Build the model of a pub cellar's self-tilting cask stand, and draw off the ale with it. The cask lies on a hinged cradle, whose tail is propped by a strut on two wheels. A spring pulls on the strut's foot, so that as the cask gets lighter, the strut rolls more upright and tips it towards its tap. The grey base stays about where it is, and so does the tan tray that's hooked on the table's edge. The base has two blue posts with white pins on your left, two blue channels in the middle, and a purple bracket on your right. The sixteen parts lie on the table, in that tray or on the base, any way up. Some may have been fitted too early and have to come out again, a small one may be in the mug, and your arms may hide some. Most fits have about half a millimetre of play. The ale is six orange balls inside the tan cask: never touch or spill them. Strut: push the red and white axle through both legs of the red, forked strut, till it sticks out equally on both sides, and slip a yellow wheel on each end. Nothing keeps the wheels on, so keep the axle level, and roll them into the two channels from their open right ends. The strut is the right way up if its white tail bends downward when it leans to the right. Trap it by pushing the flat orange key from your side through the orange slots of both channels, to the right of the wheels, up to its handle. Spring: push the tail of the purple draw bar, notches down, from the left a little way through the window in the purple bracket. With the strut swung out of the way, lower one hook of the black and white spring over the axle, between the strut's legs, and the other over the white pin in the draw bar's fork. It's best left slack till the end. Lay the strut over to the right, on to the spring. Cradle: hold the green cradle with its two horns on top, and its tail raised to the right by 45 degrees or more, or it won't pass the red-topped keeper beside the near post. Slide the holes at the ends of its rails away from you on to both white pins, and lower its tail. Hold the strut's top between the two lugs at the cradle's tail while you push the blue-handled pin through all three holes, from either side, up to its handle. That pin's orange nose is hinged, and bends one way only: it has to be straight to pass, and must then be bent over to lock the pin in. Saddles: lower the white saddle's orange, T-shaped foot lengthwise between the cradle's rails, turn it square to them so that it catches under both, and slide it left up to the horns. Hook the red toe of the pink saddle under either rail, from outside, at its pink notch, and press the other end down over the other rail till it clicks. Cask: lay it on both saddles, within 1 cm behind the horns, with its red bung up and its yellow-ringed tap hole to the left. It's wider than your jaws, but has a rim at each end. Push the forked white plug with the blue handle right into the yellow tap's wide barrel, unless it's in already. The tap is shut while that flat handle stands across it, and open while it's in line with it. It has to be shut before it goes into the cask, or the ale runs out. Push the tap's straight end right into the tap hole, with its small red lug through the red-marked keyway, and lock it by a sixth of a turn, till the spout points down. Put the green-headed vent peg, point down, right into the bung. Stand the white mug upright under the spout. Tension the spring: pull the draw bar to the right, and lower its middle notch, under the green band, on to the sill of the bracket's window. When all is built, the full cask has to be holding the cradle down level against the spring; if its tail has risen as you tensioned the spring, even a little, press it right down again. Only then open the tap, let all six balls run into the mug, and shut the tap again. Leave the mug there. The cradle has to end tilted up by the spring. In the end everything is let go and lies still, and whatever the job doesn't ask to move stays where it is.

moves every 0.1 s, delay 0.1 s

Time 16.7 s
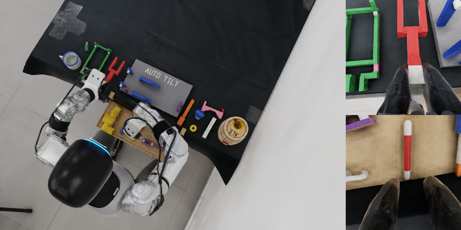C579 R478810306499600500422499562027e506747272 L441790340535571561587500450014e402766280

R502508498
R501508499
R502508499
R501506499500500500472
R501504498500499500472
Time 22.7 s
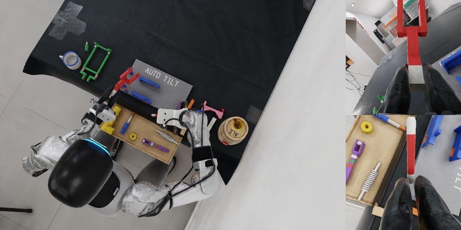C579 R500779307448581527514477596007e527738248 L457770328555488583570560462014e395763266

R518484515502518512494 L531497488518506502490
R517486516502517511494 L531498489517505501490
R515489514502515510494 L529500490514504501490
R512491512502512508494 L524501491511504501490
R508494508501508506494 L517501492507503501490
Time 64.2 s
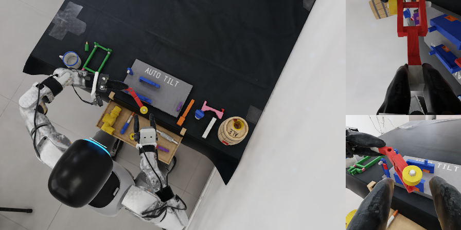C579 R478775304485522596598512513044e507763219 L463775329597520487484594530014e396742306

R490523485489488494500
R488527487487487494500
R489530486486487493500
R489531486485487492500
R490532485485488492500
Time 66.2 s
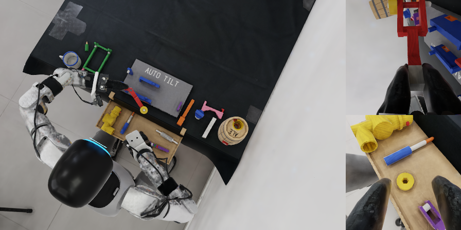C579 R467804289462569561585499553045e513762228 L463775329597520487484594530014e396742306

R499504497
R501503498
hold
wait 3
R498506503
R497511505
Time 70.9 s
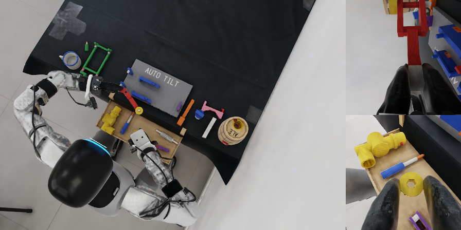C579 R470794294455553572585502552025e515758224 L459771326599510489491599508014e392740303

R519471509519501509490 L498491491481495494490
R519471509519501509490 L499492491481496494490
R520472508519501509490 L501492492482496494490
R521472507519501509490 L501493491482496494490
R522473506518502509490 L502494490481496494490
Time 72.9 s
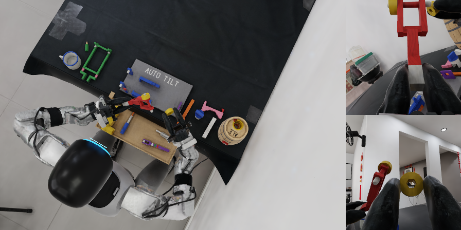C579 R502746304464438569587504549025e510764230 L471761314593476527536550421014e390751293

R517485503510502506490 L517503487480498494490
R510495501504501503490 L518502486480498495490
R504501500 L520503486481498494490
R502501500 L522502486481498494490
L522503487482498494490
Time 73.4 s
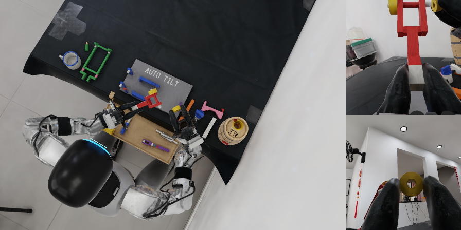C579 R506743305469429563587505549025e509765234 L479762311589477540545523414014e395758289

L521502487485499495490
L517502488488500496490
L514502489491500498490
L512503490493501498490
L511502490495501498490
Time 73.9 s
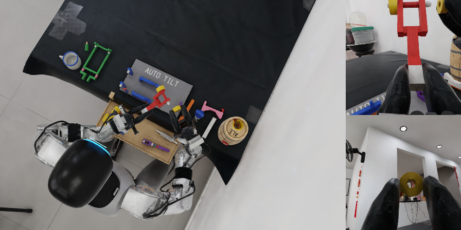C579 R506743305469430564587505549025e509765234 L485763309586479547549506413014e401763286

L509501491497502498490
L508501491497502499490
L508500491497502499490
L508500490497502498490
L508500490497502498490
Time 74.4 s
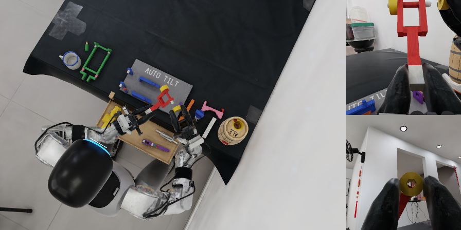C579 R506743305469430564587505549025e509765234 L488764309585481549550502414014e404765286

L506500491498502498490
L504498491499502499490
L503498491
L503497491499503499490
L502496491499503498490
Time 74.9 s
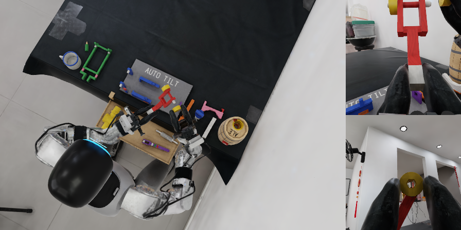C579 R506743305469430564587505549025e509765234 L489765309585482550551501414014e405766285

L502496490499503498490
L502497492
L501498495
L501499497
hold
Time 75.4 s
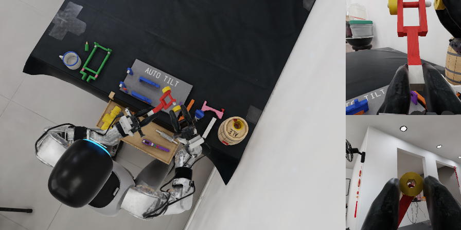C579 R506743305469430564587505549025e509765234 L490764307585481548549499413014e405766285

hold
hold
hold
R500501502
R499503504499501499490
R499503504
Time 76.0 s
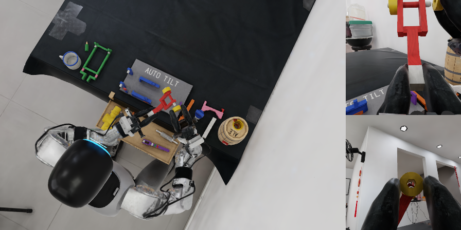C579 R506743305468430564587505548025e509765235 L490764307585481548549500413014e405766285

R499503502
R498502501
R498501501
R498500501
R498500500
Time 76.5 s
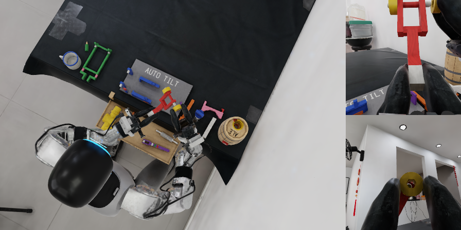C579 R506744306468430564588505548025e509765235 L490764307585481548549499413014e405766285

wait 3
R498500501
R498500503
R497500504
R498500505
R499501503
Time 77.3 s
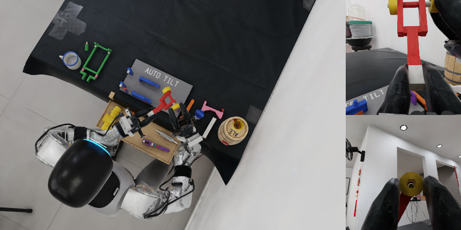C579 R505743307468430564588505548025e509766236 L490764307585481548549499413014e405766285

hold
hold
hold
R499500503
R497499505
R497500504
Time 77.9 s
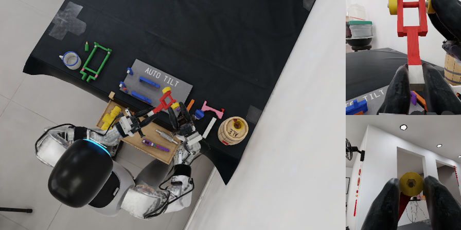C579 R504744308468430564588505548025e508766237 L490764307585481548549499413014e405766285

R499500502
hold
hold
hold
R500500500500500500514
R500499500500500500512
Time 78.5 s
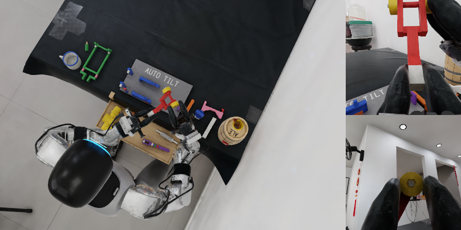C579 R504744309469430565588505548026e508766237 L490764307585481548549499413014e405766285

R500499500500500500510
hold
hold
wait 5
R505506490 L495504501499500504490
R510512479 L491507502499499509490
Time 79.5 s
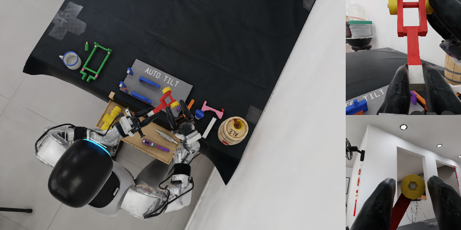C579 R504744308468431565587504548036e509766236 L489764307586482548549500413014e404765285

R512510477499498499500 L489509503498499512490
R512504482498497497500 L489509504497499512490
R507501489497495494500 L488510504496500513490
R503501493496494493500 L487511504496501514490
R502502495495493492540 L487512503496502515490
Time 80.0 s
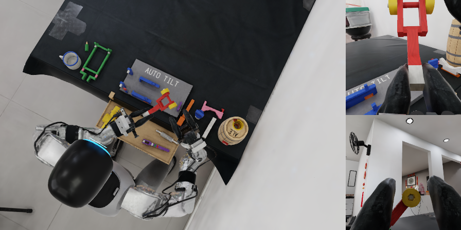C579 R506747301458436565584499554036e512763232 L484769308588500548548506412014e398761287

R502502495495492492540 L487512503496504515490
R502503495494491491528 L488513502496507516490
R503504495493491490509 L489513501496509516490
R504506495491492489500 L491512500496511514490
R503507495491492489500 L493511499496513512490
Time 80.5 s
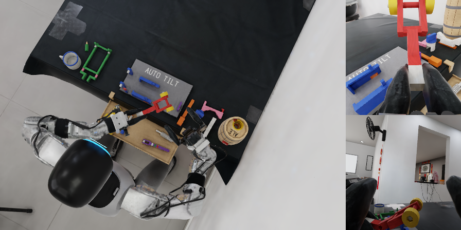C579 R506748299439451562574492566077e517758230 L479775307590524536535511407014e393754292

R502509495490492488500 L496510499496515509490
R501510495490492488500 L498508499496517507490
R502511494489492487500 L499507500497517505490
R502511494489493487500 L500505501497516503490
R503512494489493487500 L502503500497515501490
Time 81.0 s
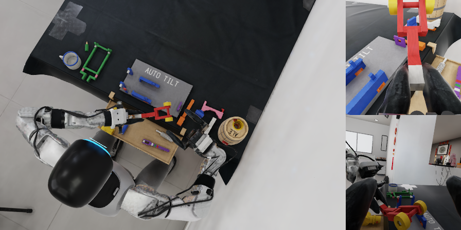C579 R505752296423473558562489577077e522752230 L478779305593535510508508401014e392749297

R502512494489494488500 L502502501497515501490
R503513495488494488500 L503502501498514500490
R503514494487495488500 L503501502498513500490
R503515494487495488500 L504501501497513499490
R503516494487496488500 L504500501497513498490
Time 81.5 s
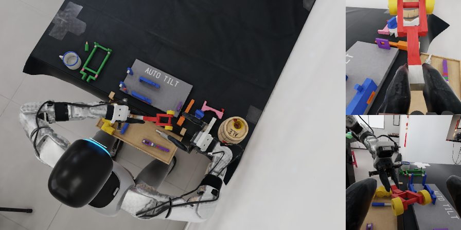C579 R505759293414500552552493585077e525746230 L480780303593535486484504401014e394749300

R502515495488497488500 L505500501497512497490
R503515495489498489500 L505499502497511498490
R503509497493499493500 L503498503498507498490
R503508499495500495500 L502498504499505498490
R504506499496501496500 L503497504499504498490
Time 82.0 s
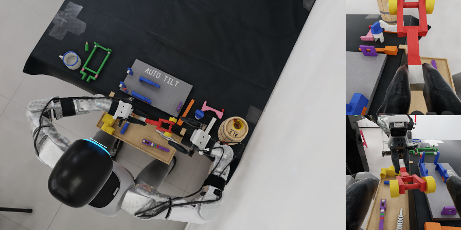C579 R504765291413519545545499589077e526743230 L481781301590532469468501405014e399750302

R504506499496501496500e503492501 L504497505499504498490
R504505500497501496500e503492502 L503497506499503498490
R504504500498501497500 L502497506499503498490
R504502501499501499500 L503496506
R505499502 L504496505499504498490
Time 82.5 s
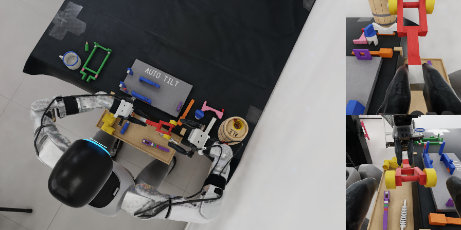C579 R504768290413526542544502590077e527741230 L482781300588530462460500408014e401751303

R505498502 L505496504498506497490
R504498502 L505496504498505497490
R504498502 L503496506
R504498502 L502496507
R504498502 L502495507
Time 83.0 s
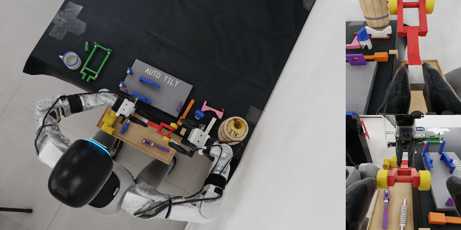C579 R504768290413527542544501590077e527741230 L483781299585528455453499412014e404752304

R504498502 L502495507
R502498501 L502495507
R501498501 L502496506
L501497505
L501498503
